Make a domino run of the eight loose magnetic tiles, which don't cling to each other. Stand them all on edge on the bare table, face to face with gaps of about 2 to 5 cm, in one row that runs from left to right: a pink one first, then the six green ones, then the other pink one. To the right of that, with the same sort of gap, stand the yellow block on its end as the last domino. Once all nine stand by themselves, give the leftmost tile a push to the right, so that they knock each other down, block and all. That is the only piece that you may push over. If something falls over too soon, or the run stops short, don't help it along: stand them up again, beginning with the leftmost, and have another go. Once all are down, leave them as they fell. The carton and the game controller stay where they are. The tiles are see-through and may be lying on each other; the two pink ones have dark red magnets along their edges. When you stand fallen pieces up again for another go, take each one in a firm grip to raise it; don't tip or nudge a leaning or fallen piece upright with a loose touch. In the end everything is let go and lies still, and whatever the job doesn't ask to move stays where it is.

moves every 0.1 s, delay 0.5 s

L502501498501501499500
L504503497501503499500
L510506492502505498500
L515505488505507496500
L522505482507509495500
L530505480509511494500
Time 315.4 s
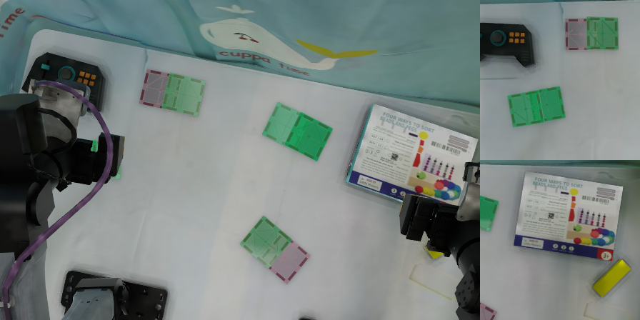C585 R578698250509587548599499484093 L444700276507588546599501483093

L535508479509511494500
L536511479508510494500
L529507486507506494500
L528507486507504493500
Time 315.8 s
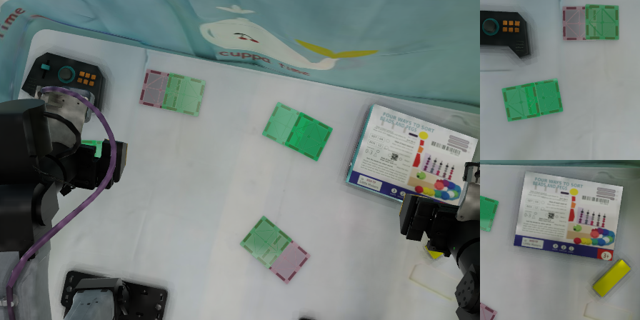C585 R578698250509587548599499484093 L446705272509590544598499482093

L528508485507503493500
L528510483506503494500
L527509483507502495500
L526511484507500495500
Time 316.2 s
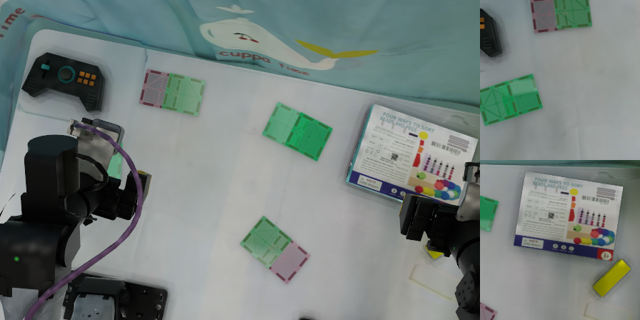C585 R578698250509587548599499484093 L455711263517588545595498469093

L526513483506500495500
L525513483506498495500
L526512484507497495500
L527513484507497495500
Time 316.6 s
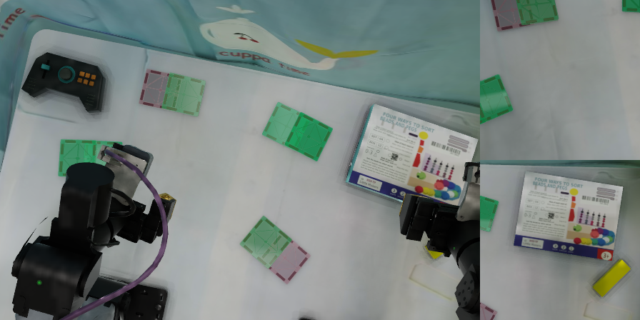C585 R578698250509587548599499484093 L465716256525585546592494461093

L526513486507496494500
L526513487507495493500
L526512488507495492500
L527512488507495492500
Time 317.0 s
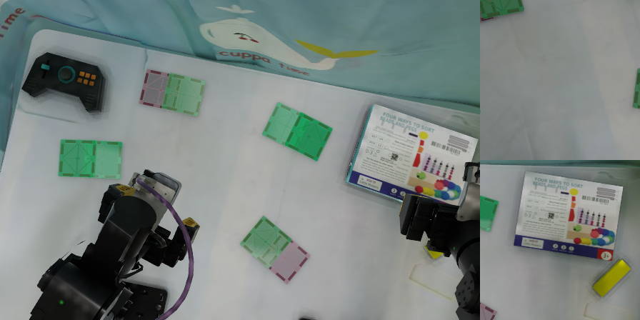C585 R578698250509587548599499484093 L473722248530584545589493454093

L528512488507495491500
L527511490506495491500
L529512490506495491500
L531514490506496491500
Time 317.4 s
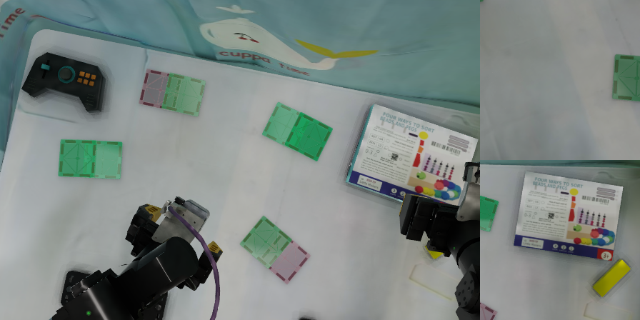C585 R578698250509587548599499484093 L484731238534583544585494447093

L528513492505497492500
L528514493505498491500
L530514492506499490500
L524509494505499491500
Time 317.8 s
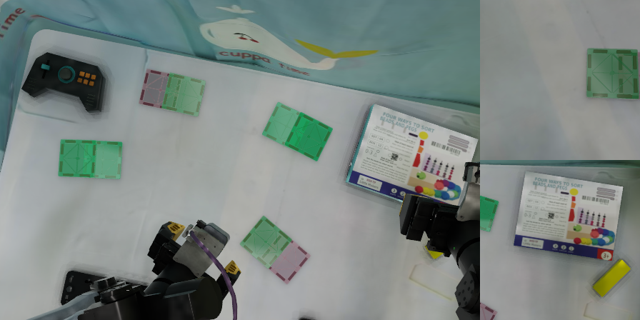C585 R578698250509587548599499484093 L492737231539580546582492444093

L524509496505500491500
L524511499505501490500
L520507500505501491500
L518509502504501493500
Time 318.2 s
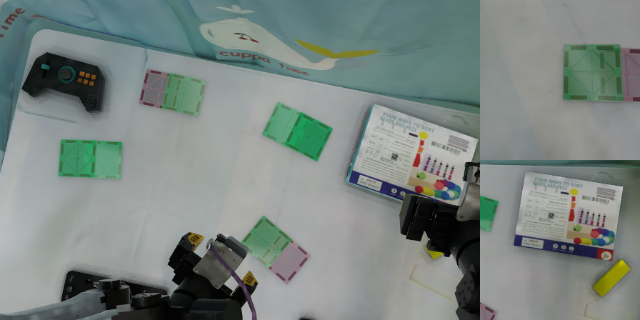C585 R578698250509587548599499484093 L499745226543578546580492441093

L518507504505501492500
L515507504505502494500
L512507506505501496500
L512504508504500496500
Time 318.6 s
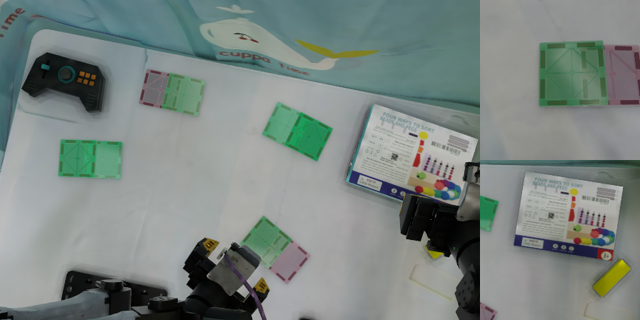C585 R578698250509587548599499484093 L504752224546576546578491438093

L510505508504500496500
L508505508503500497500
L506502507503500497500
L507501507502500498500
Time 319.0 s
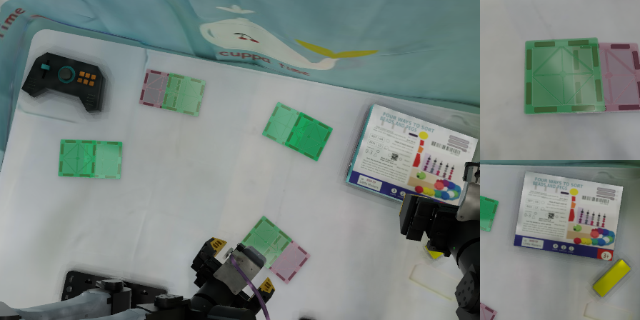C585 R578698250509587548599499484093 L507756224549574546577489437093

L506503506
L505506506
L504507505
L504504504
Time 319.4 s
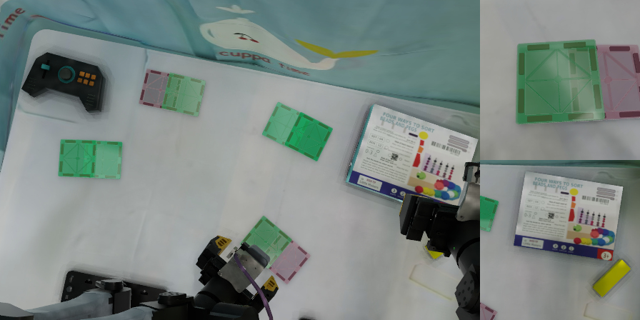C585 R578698250509587548599499484093 L509759225551572547576488436093

L504501503
L504499501
L503499501
L502500501
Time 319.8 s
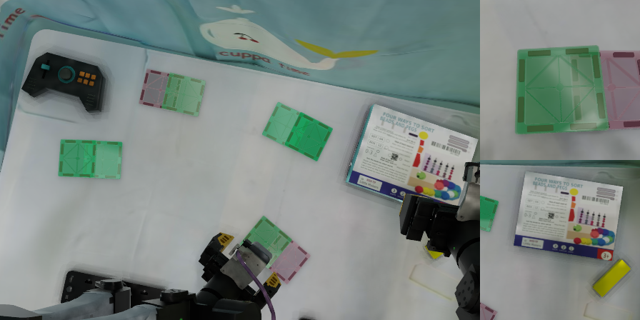C585 R578698250509587548599499484093 L510760226550572548577489437093

L502500501
L502500501
L502500501
L502500501
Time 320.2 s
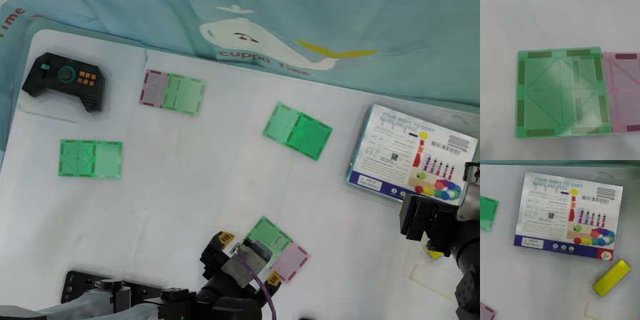C585 R578698250509587548599499484093 L510761226551571548577488437093

L502500501
hold
hold
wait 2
L501503501
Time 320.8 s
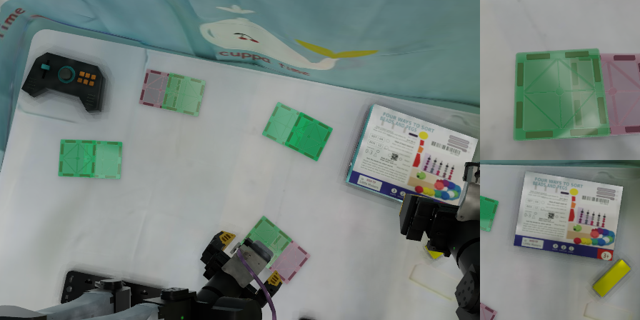C585 R578698250509587548599499484093 L511760226551571548576488436093

L502506502501499500500
L502506502
L503506502
L505504503
L505504504
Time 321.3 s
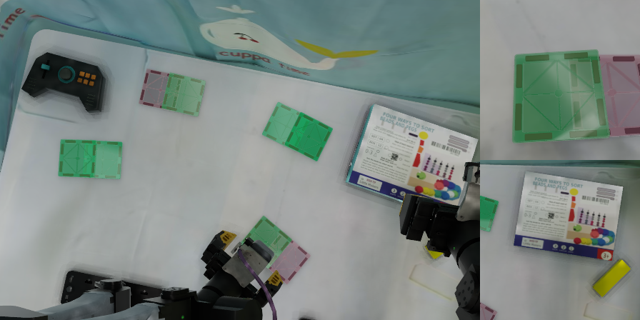C585 R578698250509587548599499484093 L511761226552571548576488436093

L504504504502499500500
L504504503
L504504503
L504503504
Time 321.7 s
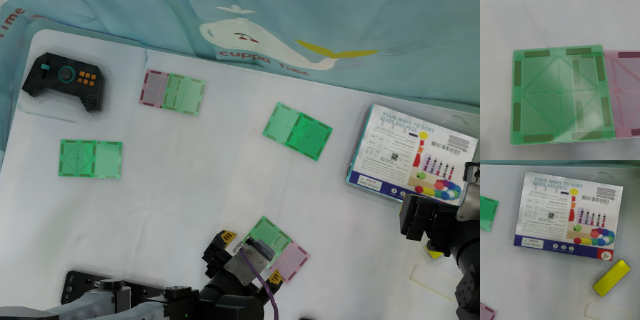C585 R578698250509587548599499484093 L511763227551571548576489436093

L504504505
L504504504
L504505503
L504505503
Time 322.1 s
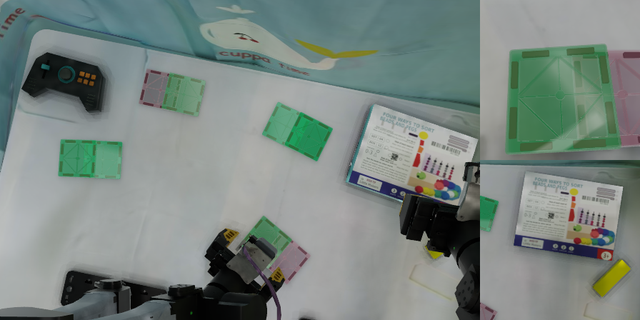C585 R578698250509587548599499484093 L512765227550572549576490436093

L504504503
L503504502
L503504501
L502505500
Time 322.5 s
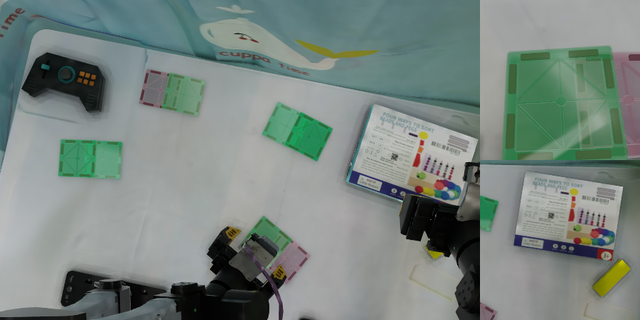C585 R578698250509587548599499484093 L513768228550571549577491436093

L501506500
L501507500
L500500500
L500500500500500500500
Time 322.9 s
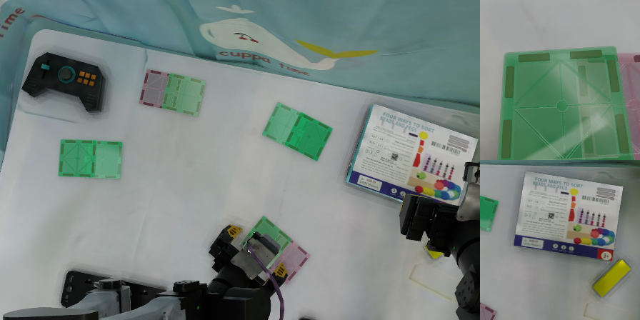C585 R578698250509587548599499484093 L514769229550571550577491437093

hold
hold
L499501499500500501469
L499501500500500501469
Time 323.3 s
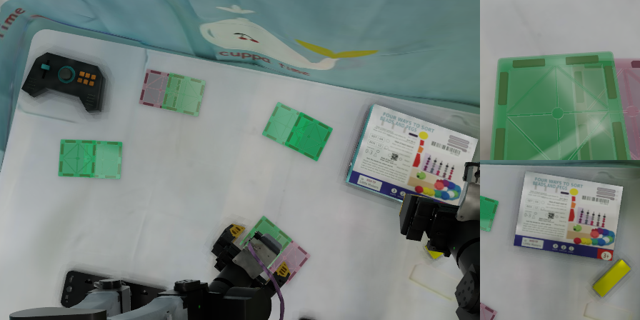C585 R578698250509587548599499484093 L515770229551569551576490436093

L499501500500500501484
L499500500500500501489
L499500500500500501489
L499500500500500501489
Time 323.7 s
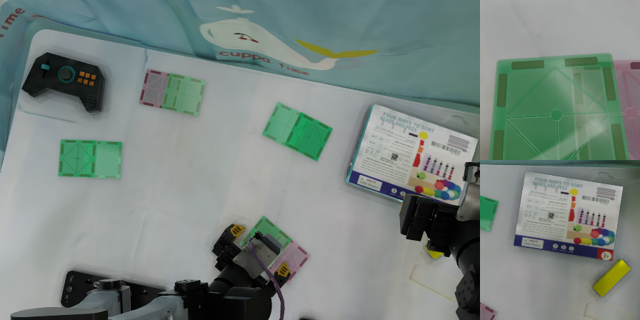C585 R578698250509587548599499484093 L516770230552569551576490436078

L498493500
L498486500
L497481501
L499475502
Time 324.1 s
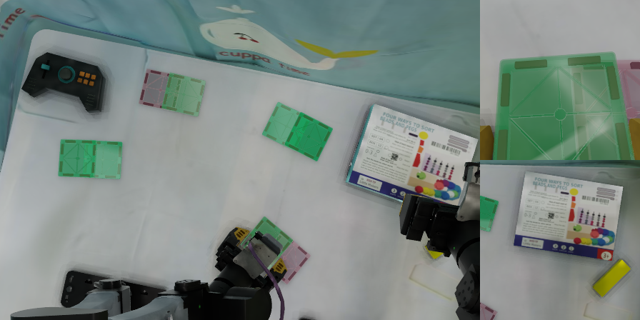C585 R578698250509587548599499484093 L516770229552569551576490436074

L502473504497497497490
L502473504493494496490
L499475504488490494490
L498476504483487493490
L496478504480484491490
L495479503479483491490
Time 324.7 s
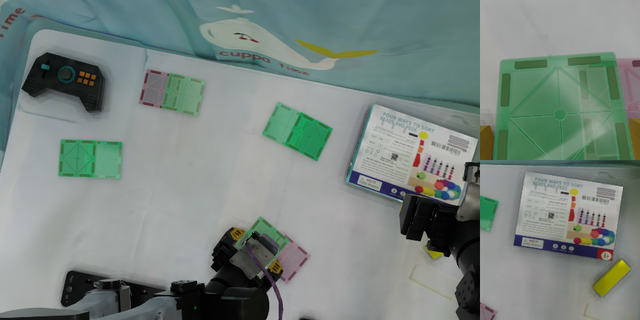C585 R578698250509587548599499484093 L514766230551570550577490437074

L494480502478483491490
L494480502478483490490
L495479502477482490490
L495479502477482490490
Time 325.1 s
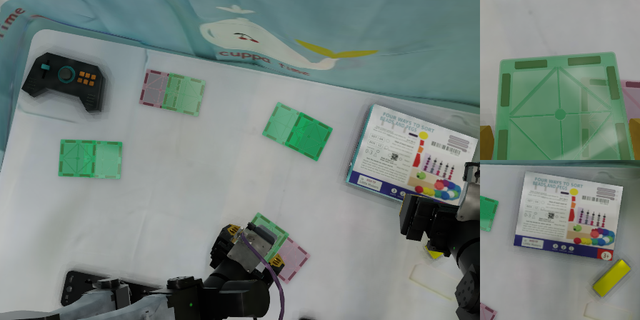C585 R578698250509587548599499484093 L513760233549574547582480447074

L495479502477483489490
L494479502478483489490
L494479502478483489490
L495478502477483489490
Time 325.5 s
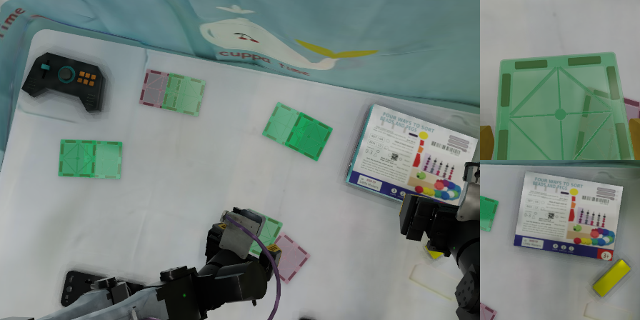C585 R578698250509587548599499484093 L510756235546579541588465467074

L495478503477483489490
L495479502478484489490
L495479501478484488490
L496479500478484488490
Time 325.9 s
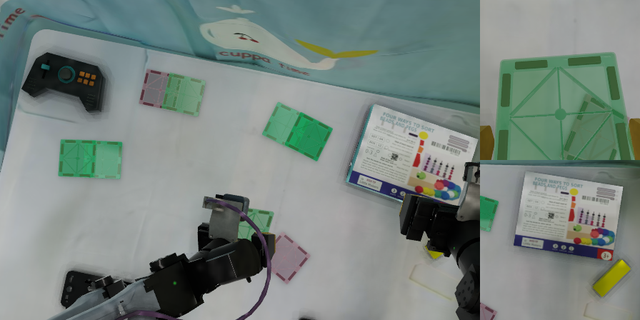C585 R578698250509587548599499484093 L508753238546582534589455489074

L496479501478484488490
L497479501478485488490
L498481500478485488490
L498482500477485488490
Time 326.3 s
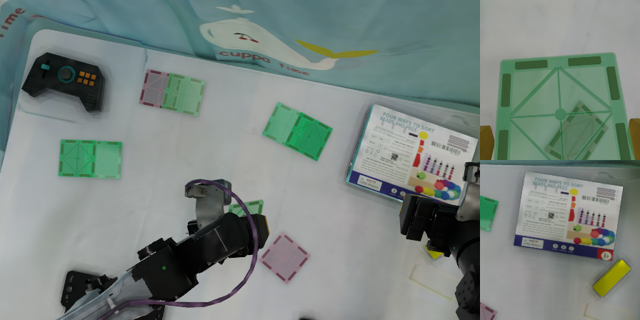C585 R578698250509587548599499484093 L504750242547585525584449518074

L499484499477485489490
L499486499476484489490
L500489498476485489490
L500490498476484489490
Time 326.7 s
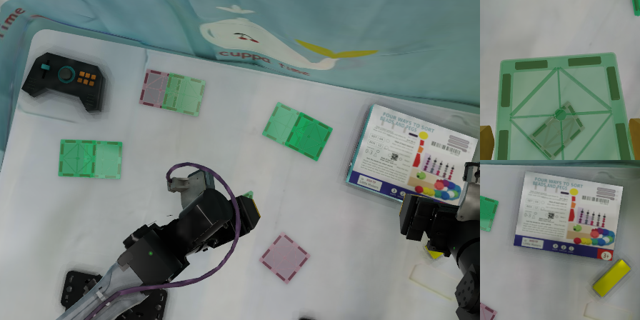C585 R578698250509587548599499484093 L501748245550585518575447540074

L501491498476484489490
L502492498476485489490
L503495498475484489490
L504497497475484489490
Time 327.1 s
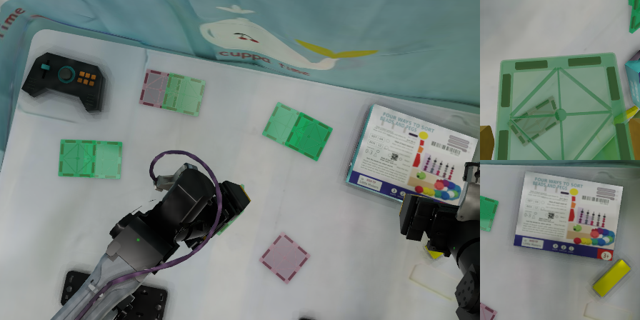C585 R578698250509587548599499484093 L498746247556582510559451564074

L505500496475484489490
L505504495475484489490
L506509494478486490490
L507510494481488490490
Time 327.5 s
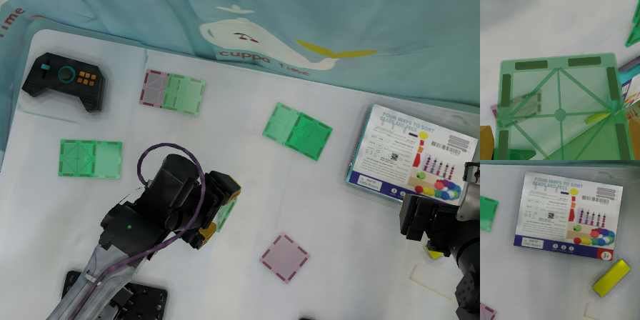C585 R578698250509587548599499484093 L497746249562579505543461581074

L507505496486492492490
L507503498489495494490
L507502498491497496490
L507504496491498498490
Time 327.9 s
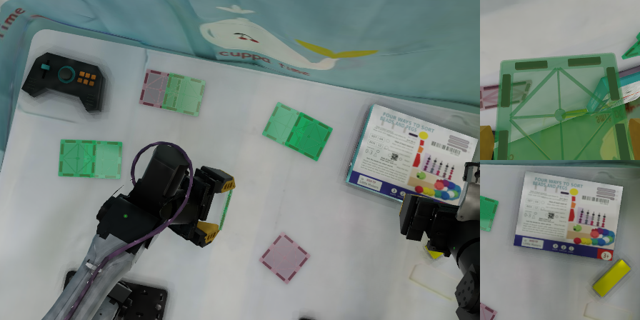C585 R578698250509587548599499484093 L497749250567574500526476593074

L506504495491499499490
L505505494491500499490
L505505494491500499490
L506503495492500499490
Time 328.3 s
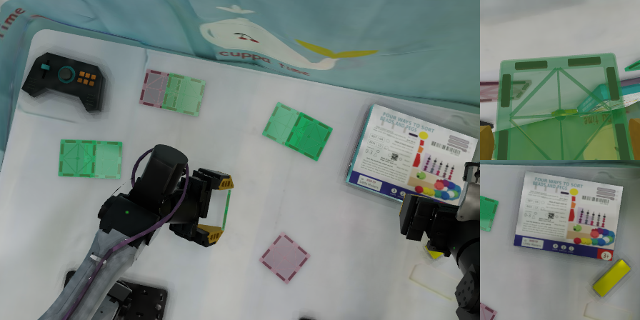C585 R578698250509587548599499484093 L497752250569572498520484597074

L506500495494500498490
L506497496495500498490
L505495496496500497490
L505495495495500498490
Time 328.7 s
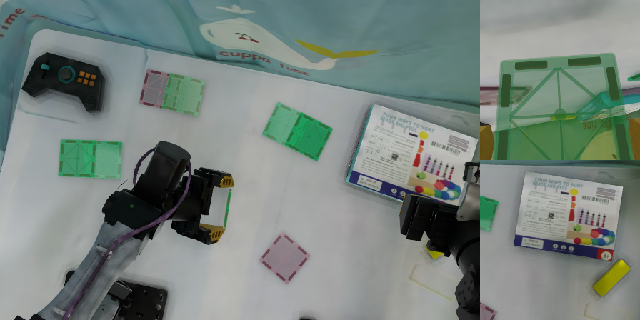C585 R578698250509587548599499484093 L497755250568573495519489598074

L505495495495500498490
L505495495495500498490
L505495496495500498490
L505495496495500497490
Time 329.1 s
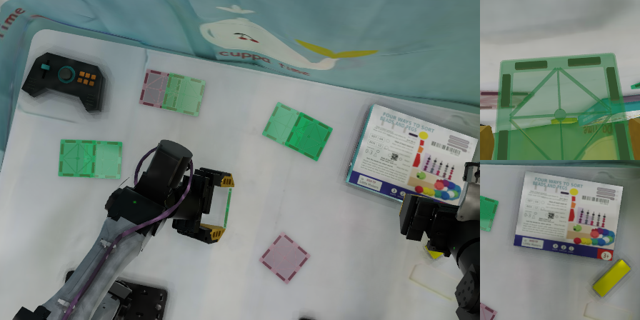C585 R578698250509587548599499484093 L497756250568573494519491598074

L504495496496500498490
L504494496497500498490
L504494497497500498490
L504495497497500498490
L504494497497500498490
L504494497497500498490
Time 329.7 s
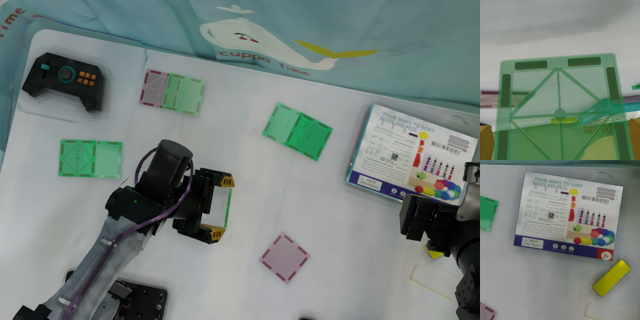C585 R578698250509587548599499484093 L498756249568573493518492598074

L504494497497500498490
L504494497497500498490
L504494497498500498490
L504494497498500498490
L504494497498500498490
L504494497498501498490
L504494497498501498490
L504495497
L504495497
L503495497
L503495498
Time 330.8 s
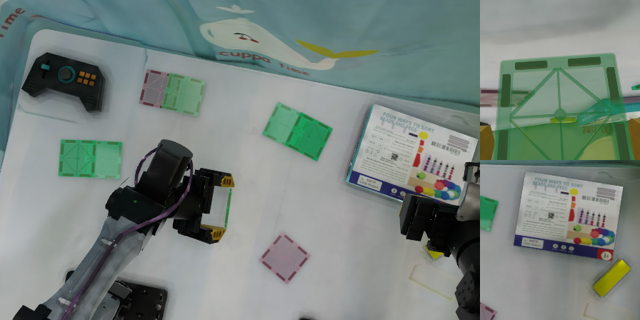C585 R578698250509587548599499484093 L498756249568573493517493598074

L504498497497501499490
L505501496496502499490
L506501496496502499490
L505503496495502500490
L505503497495502500490
L505502498496502500490
L505500499496502500490
L505499499497502499490
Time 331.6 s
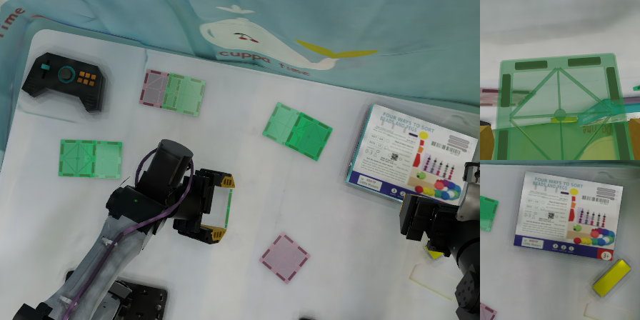C585 R578698250509587548599499484093 L498757249568573491518496598074

L505500499497502499490
L504501497496502500490
L504501498496501500490
L504502498496501500490
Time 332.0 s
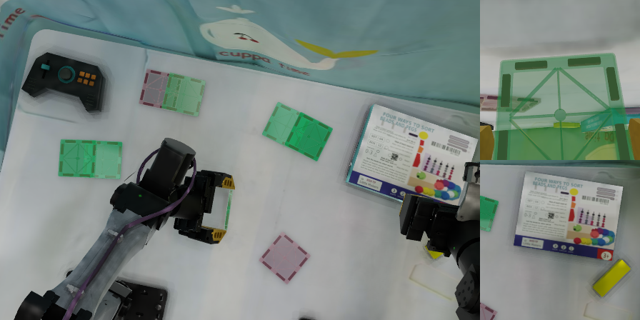C585 R578698250509587548599499484093 L498760249566574488518500598074

L500500500500500500490
L500500500
hold
hold
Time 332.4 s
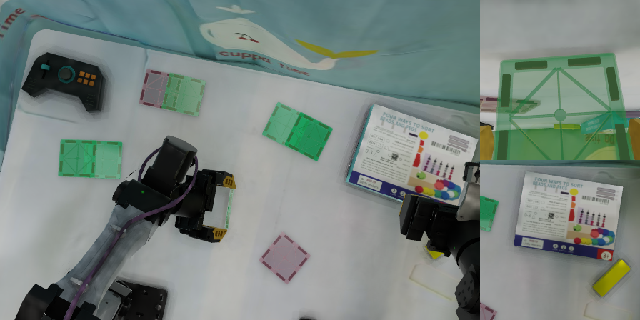C585 R578698250509587548599499484093 L498760249566574487518501598074

hold
hold
L499501499499500501521
L499500499499500501521
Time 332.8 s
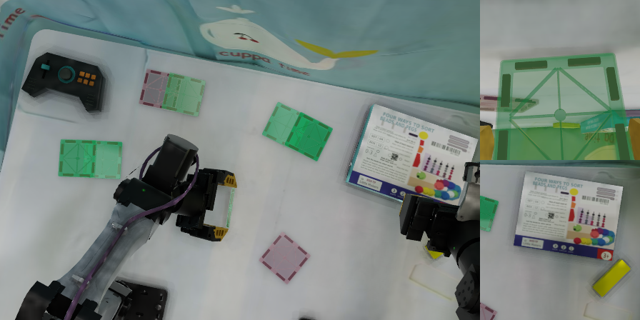C585 R578698250509587548599499484093 L499760249567573487518501598074

L499500499500500501514
hold
hold
hold
L492498500
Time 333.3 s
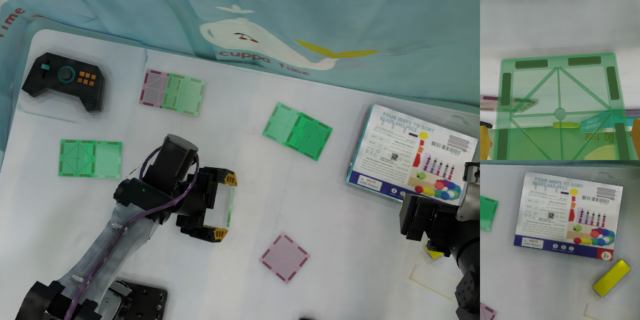C585 R578698250509587548599499484093 L499760249567573487518501598092

L486494501
L480488503
L477482503
L481476503504505501500
L486474500506509502500
L491476498510514505500
L492479498513517508500
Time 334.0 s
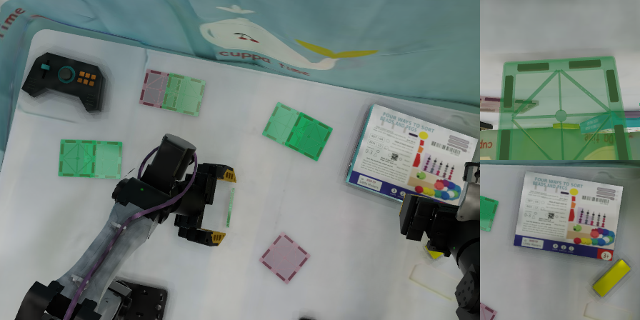C585 R578698250509587548599499484093 L496760250566574487517502599093

L494482499516519511500
L495484501518520512500
L500486501518520513500
L501487503519520514500
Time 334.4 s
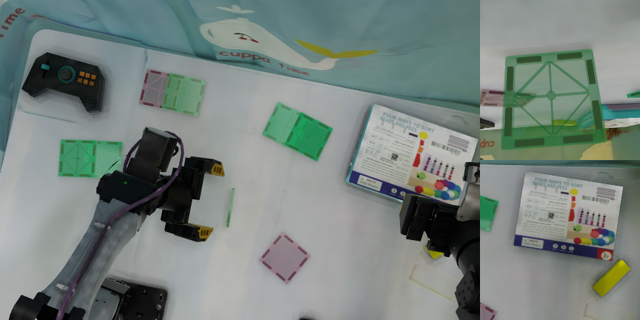C585 R578698250509587548599499484093 L492754252565575488520498598093

L504487505519520514500
L506487507520519514500
L508489509520519514500
L509491510520518514500
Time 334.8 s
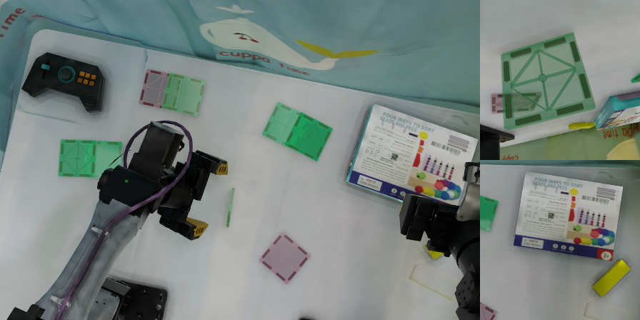C585 R578698250509587548599499484093 L493748254556582491539484591093

L511493512520518515500
L513496514519518515500
L515497516520518516500
L515497517520518515500
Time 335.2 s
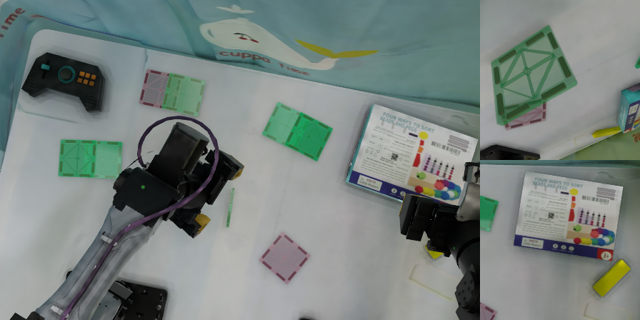C585 R578698250509587548599499484093 L496744255548588496555473579093

L516497517521518515500
L517497518521518515500
L518498519522518515500
L520498521523518515500
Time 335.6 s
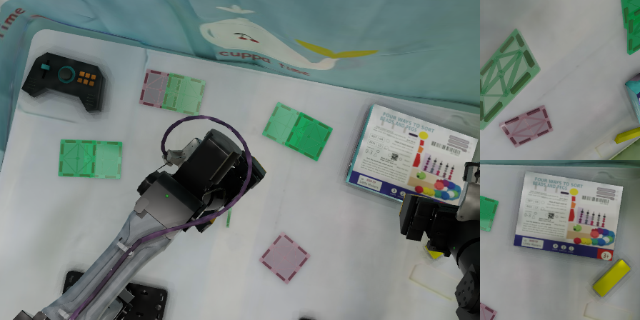C585 R578698250509587548599499484093 L504741257538592506573466559093

L521499523523518514500
L523498525524519513500
L524499526525519512500
L525500526525519512500
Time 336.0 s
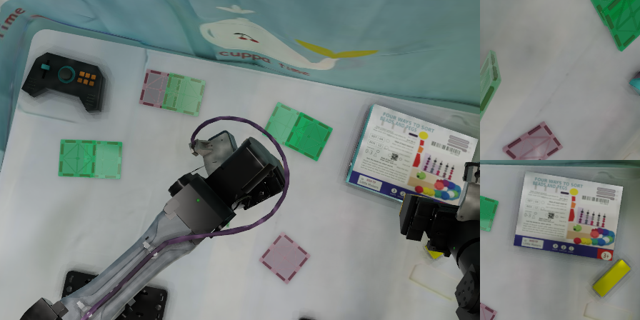C585 R578698250509587548599499484093 L510740259529594516586467538093

L525501526526519512500
L526502526526519511500
L525503526526519511500
L524505526526519511500
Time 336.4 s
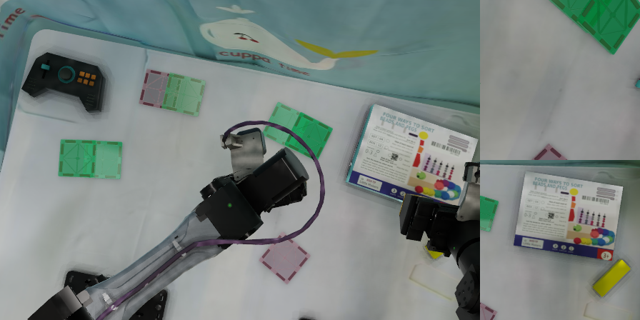C585 R578698250509587548599499484093 L516741261522594525594472519093

L522509526526519511500
L519514524526519512500
L516519523525519513500
L515520522525518513500
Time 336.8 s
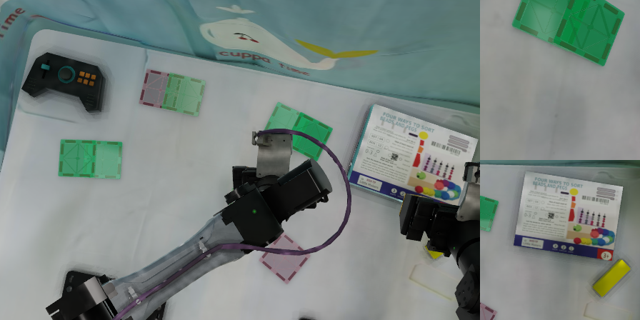C585 R578698250509587548599499484093 L523744265519589540598482492093

L515520522523516511500
L514518522521513508500
L512512519516509505500
L509509517512505503500
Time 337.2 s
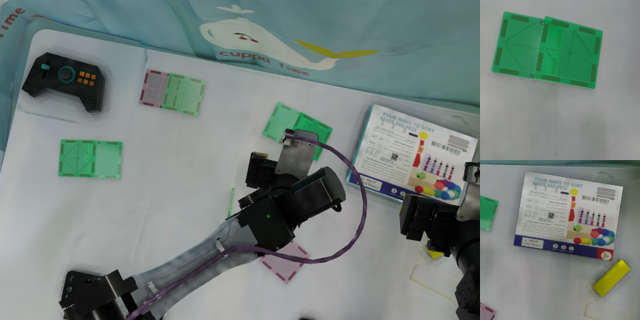C585 R578698250509587548599499484093 L528747269521583552596492473093

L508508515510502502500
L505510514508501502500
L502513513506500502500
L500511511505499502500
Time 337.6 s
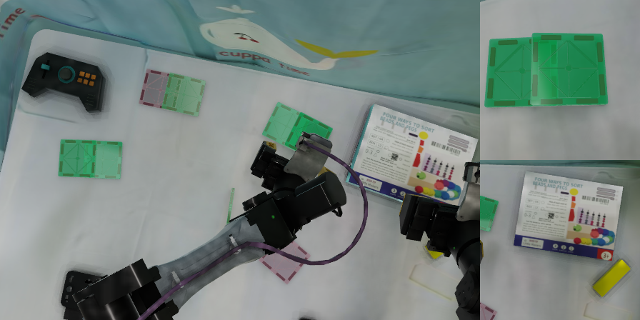C585 R578698250509587548599499484093 L532756273523576561590508457093

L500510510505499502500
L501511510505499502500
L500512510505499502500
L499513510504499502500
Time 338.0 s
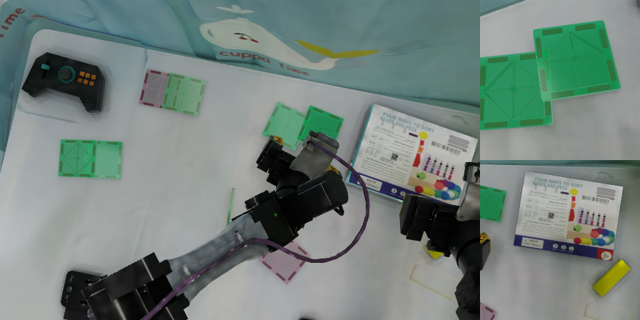C585 R578698250509587548599499484093 L534757275525574563589509454093

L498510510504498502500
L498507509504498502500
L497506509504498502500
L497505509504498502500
